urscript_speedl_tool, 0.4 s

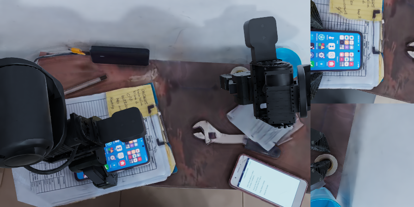R 179 745 311, -8 87 49, 99 0 16, 17. L -97 770 137, 22 97 6, 26 1 -97, 81. Camera 775, 0 95 32, 100 0 0

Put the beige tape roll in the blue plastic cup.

speedl(in_tool([0.000, 0.004, -0.001, -0.01, 0.00, 0.00]), a=5) # right
rq_move(255) # right
speedl(in_tool([-0.001, -0.003, 0.000, 0.00, 0.00, 0.00]), a=5) # left
rq_move(0) # left
